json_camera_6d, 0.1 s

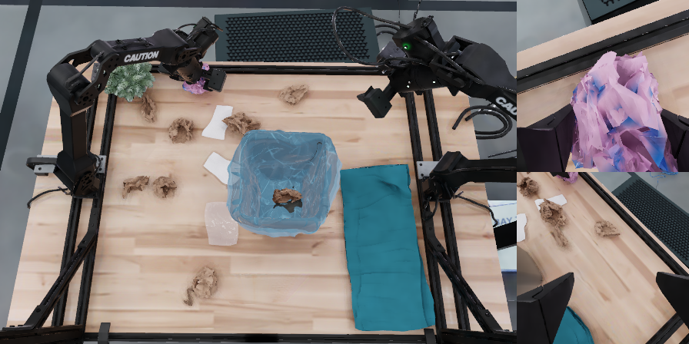R 256 -196 883, -45 -7 89, 63 -73 26, 79. L -173 -261 1134, 8 8 99, 94 32 -10, 58. Camera 1019, 1 -32 -95
{"right": {"position": [0.256, -0.196, 0.883], "rotation": [-0.633, -0.677, -0.375, 0.631, -0.732, 0.258], "gripper": 0.079}, "left": {"position": [-0.173, -0.261, 1.134], "rotation": [0.325, -0.944, 0.049, 0.943, 0.319, -0.099], "gripper": 0.058}}

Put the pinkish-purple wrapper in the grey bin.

{"right": {"position": [0.256, -0.196, 0.883], "rotation": [-0.633, -0.678, -0.375, 0.631, -0.732, 0.259], "gripper": 0.079}, "left": {"position": [-0.172, -0.267, 1.119], "rotation": [0.324, -0.945, 0.049, 0.943, 0.318, -0.100], "gripper": 0.016}}
